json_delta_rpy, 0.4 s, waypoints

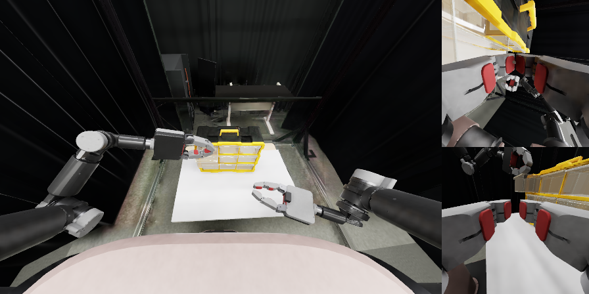R 333 -174 191, 37 93 -4, 93 -37 0, 24. L 480 34 330, 20 -91 -37, 9 -36 93, 10. Base. Camera 78 -1 807, 66 -1 -75, -1 -100 0

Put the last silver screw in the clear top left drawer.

{"right": {"position": {"x": 0.1, "y": 0.2, "z": 0.1}, "rotation": {"roll": 0.0, "pitch": 0.0, "yaw": 0.1}, "grip": 0.22}, "left": {"position": {"x": -0.3, "y": 2.2, "z": -16.1}, "rotation": {"roll": 10.3, "pitch": 0.0, "yaw": -0.9}}, "base": {"forward": 0.5, "left": -0.5, "turn_left": 0.0}}
